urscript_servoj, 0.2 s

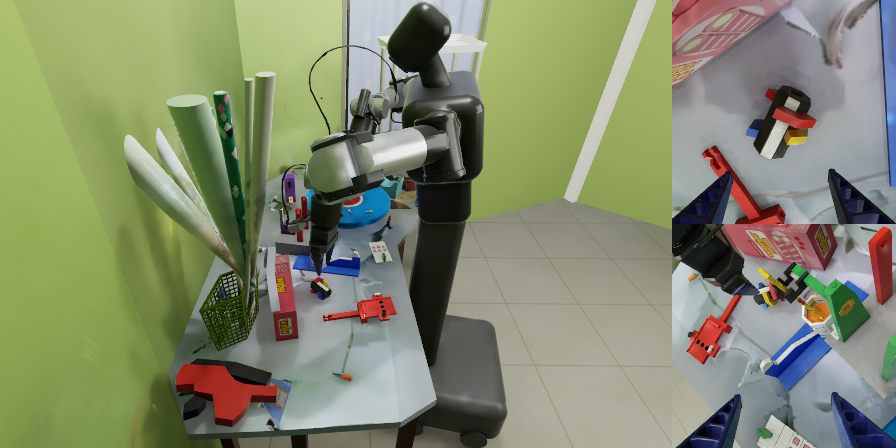R joints -37 -67 40 -142 -73 51 -62, 253 -16 240, 16 73 -66, 72 -54 -43, 60. L joints -82 70 -98 -125 67 67 18, 278 240 105, 9 12 -99, -17 -98 -14, 64. Camera 58 1124 886, 17 -81 -57, -98 -20 0
servoj([-0.6504, -1.1746, 0.6962, -2.4730, -1.2813, 0.8894, -1.0783]) # right
rq_move(108) # right
servoj([-1.4362, 1.2296, -1.7166, -2.1856, 1.1766, 1.1678, 0.3073]) # left
rq_move(97) # left

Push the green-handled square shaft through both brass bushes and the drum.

rq_move(106) # right
servoj([-1.4340, 1.2433, -1.7305, -2.1434, 1.2168, 1.1109, 0.5043]) # left
rq_move(98) # left
